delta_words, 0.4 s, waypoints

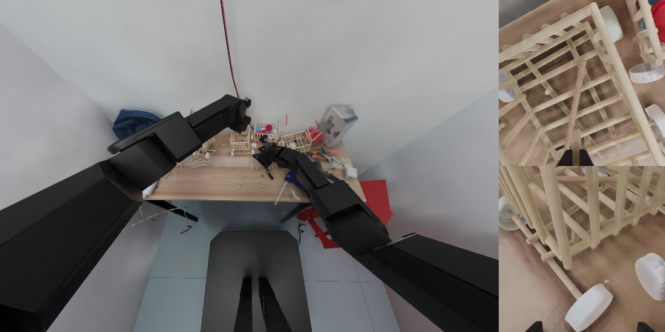R 36 566 394, -66 53 53, 62 -1 79, 46. L -45 485 461, 8 97 21, 88 2 -47, 3. Base. Camera 608, 0 87 49, 100 0 0

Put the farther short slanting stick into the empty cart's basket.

R left 19 down 12 away 14 tipaway 0 open 1 L right 4 down 35 near 3 tipnear 1 ccw 1 close 2 B500500500
